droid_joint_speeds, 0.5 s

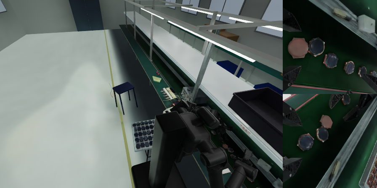R joints -9 -33 14 -116 -11 59 34, 502 -159 98, 50 50 -70, 71 -71 0, 70. L joints -51 32 -63 -84 27 41 -35, 536 28 65, 23 -61 -76, -94 -35 1, 74. Camera -527 -484 1350, 20 75 -63, 97 -25 0

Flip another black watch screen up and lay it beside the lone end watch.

[0.00, 0.00, 0.00, 0.00, 0.00, 0.00, 0.00, 0.34, 0.04, -0.20, -0.06, 0.38, -0.10, -0.24, 0.00, 0.30]
